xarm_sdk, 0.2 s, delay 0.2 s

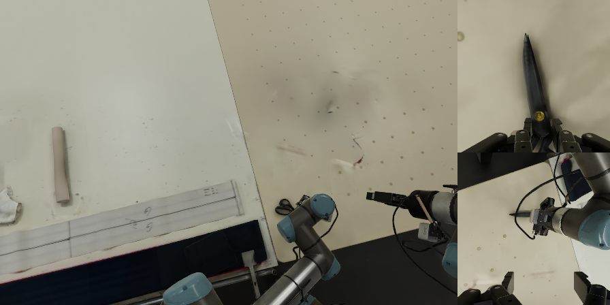R 447 -493 372, 30 30 -91, 29 88 38, 75. L 458 -339 21, 0 0 -100, -86 51 0, 27. Camera 424 -1 1175, 29 -8 -95, -18 -98 3
right.set_servo_cartesian([447.2, -492.6, 372.3, 157.1, 10.3, 157.7])
right.set_gripper_position(724)
left.set_servo_cartesian([458.1, -338.7, 21.2, 179.8, -0.1, -120.5])
left.set_gripper_position(263)

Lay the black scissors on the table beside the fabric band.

right.set_servo_cartesian([447.3, -492.6, 372.3, 157.1, 10.3, 157.7])
right.set_gripper_position(717)
left.set_servo_cartesian([458.0, -338.2, 20.0, 179.7, 0.0, -120.5])
left.set_gripper_position(51)
